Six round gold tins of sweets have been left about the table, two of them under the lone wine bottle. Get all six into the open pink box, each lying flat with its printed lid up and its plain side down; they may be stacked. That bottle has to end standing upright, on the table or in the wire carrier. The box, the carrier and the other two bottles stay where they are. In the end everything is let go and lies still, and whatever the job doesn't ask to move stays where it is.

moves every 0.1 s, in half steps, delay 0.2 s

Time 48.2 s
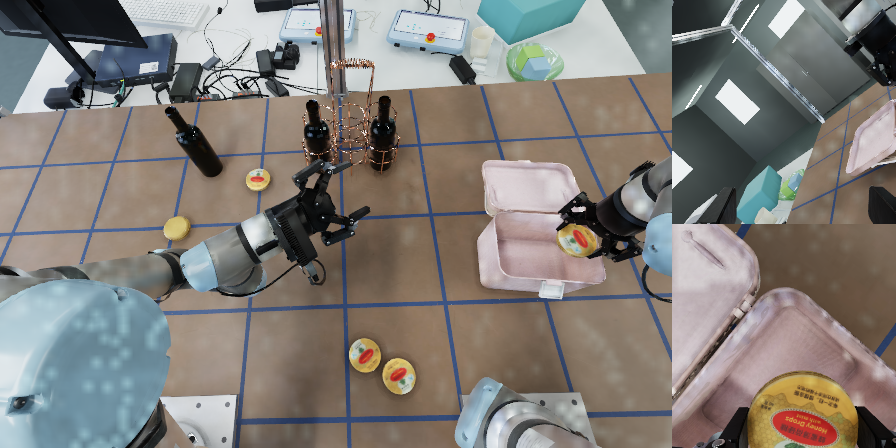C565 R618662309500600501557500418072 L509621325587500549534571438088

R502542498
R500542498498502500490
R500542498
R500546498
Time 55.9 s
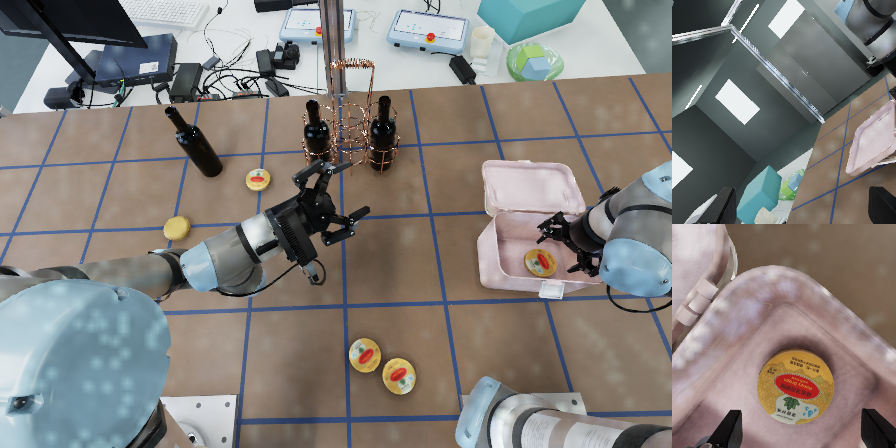C565 R618680307500600499557500418082 L509621325587500549534571438088

R500450504500500500506
R500456504
R500456502
R500456502
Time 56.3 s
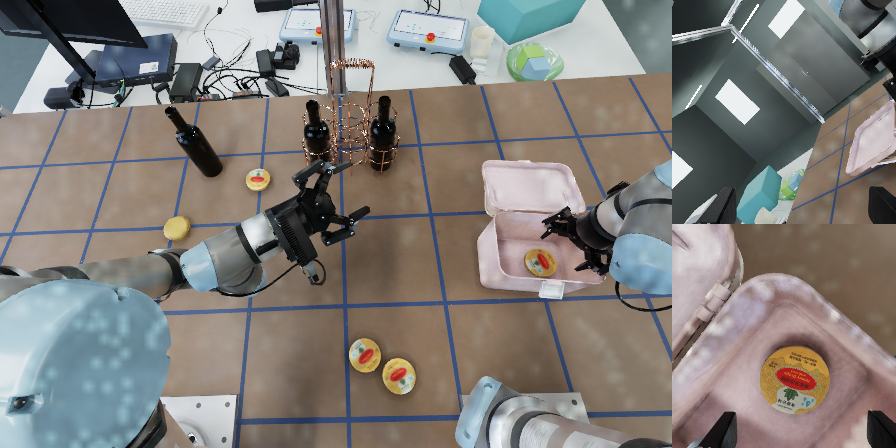C565 R618675307500600500557500418088 L509621325587500549534571438088

R502452502
R502450502
R502456502
R502456502
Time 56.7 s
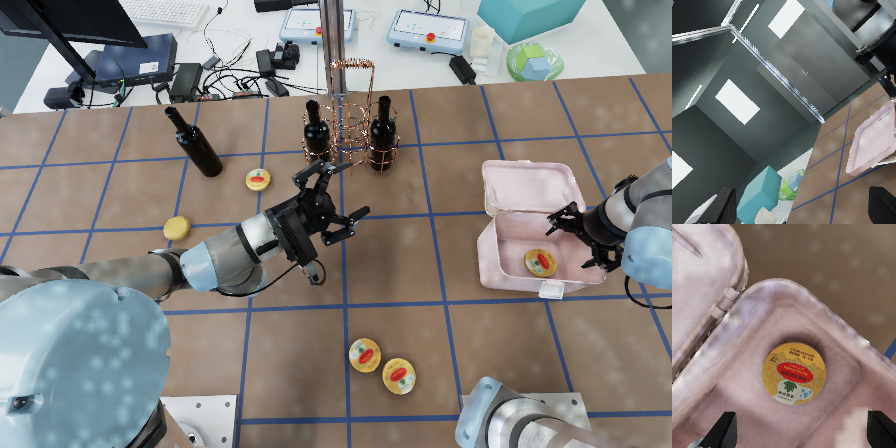C565 R618670307500600499557500418088 L509621325587500549534571438088

R500456502
R500452502
R500454502
R500464502
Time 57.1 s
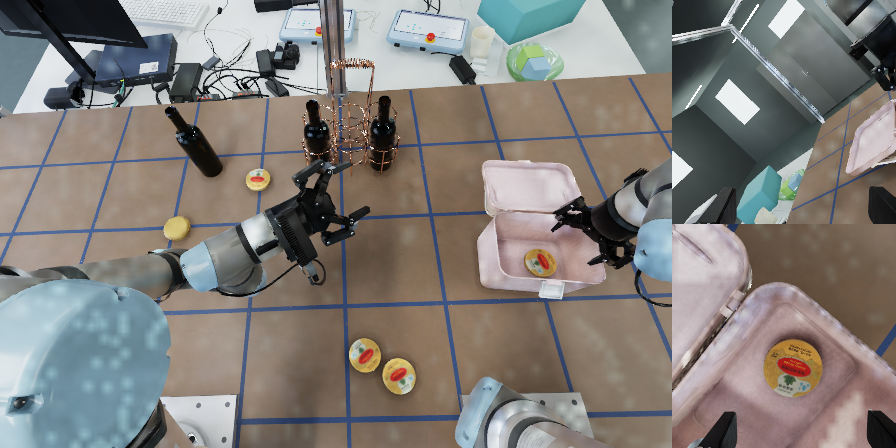C565 R618665307500600499557500418088 L509621325587500549534571438088

R502476502
R502486502
R502492502
R502496502
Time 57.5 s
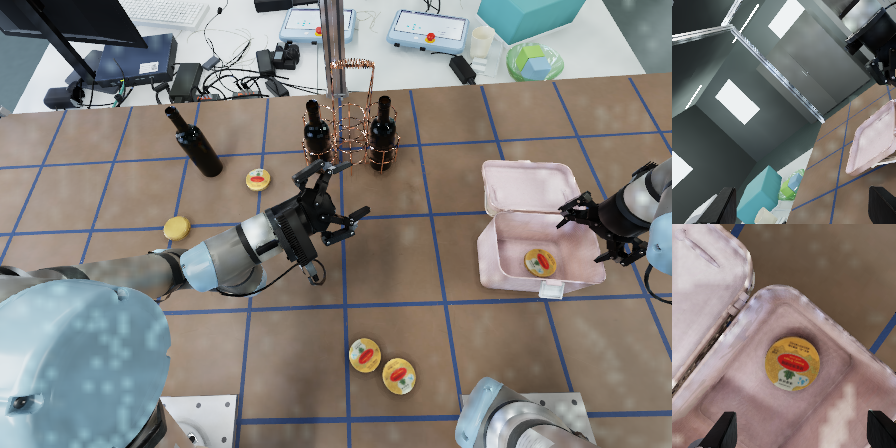C565 R618660307500600499557500418088 L509621325587500549534571438088

R500496502
hold
hold
hold
hold
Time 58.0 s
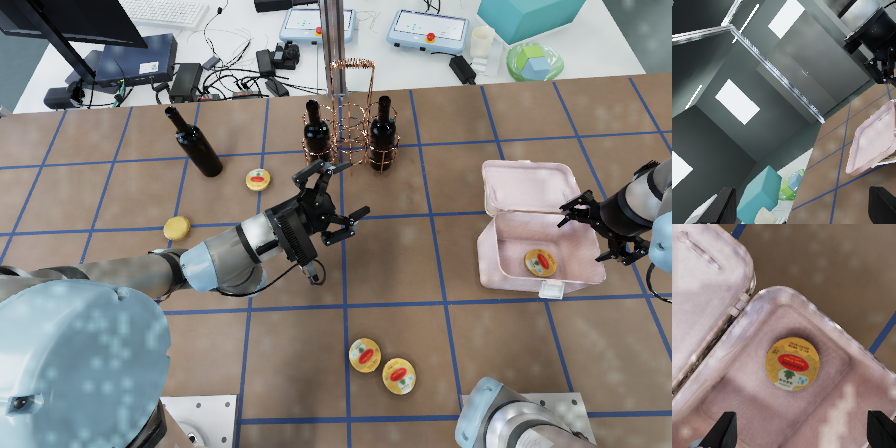C565 R619660308500600500557500418088 L509621325587500549534571438088

L498500504498498500500
L490504518492496500500
L478508538486490500500
L464514564476484498500
L446522590466476496500
L426532614458468496500
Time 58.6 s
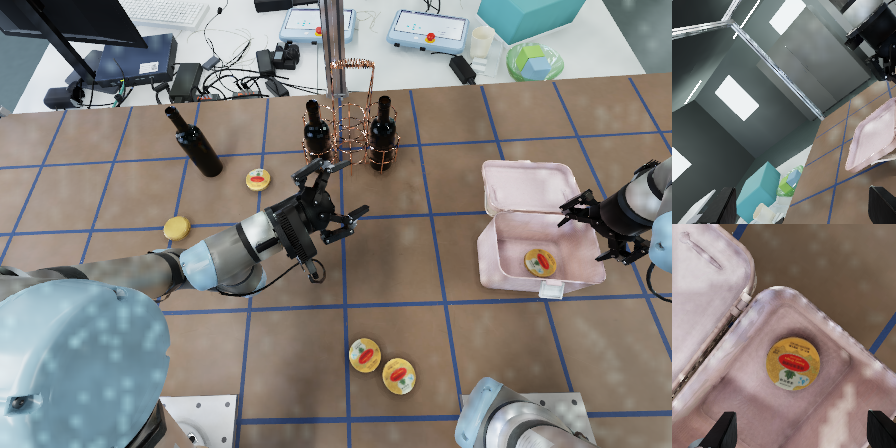C565 R618659308500600500557500418088 L508622326587501550535569437088

L406544634448462494500
L384558650440456494500
L361572658432448494500
L341586659426442494500
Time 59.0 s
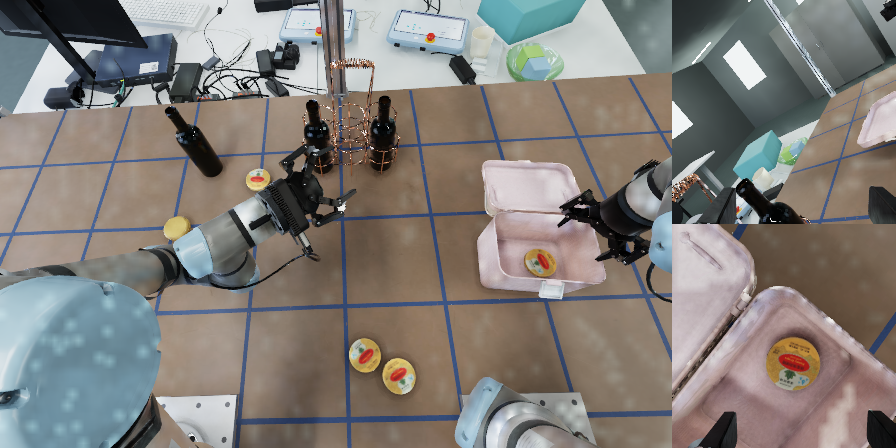C565 R618659308500600500557500418088 L500626339580509559544557431088

L320600653422438494500
L302612641418434492500
L342588603438448494500
L330596587434444494500
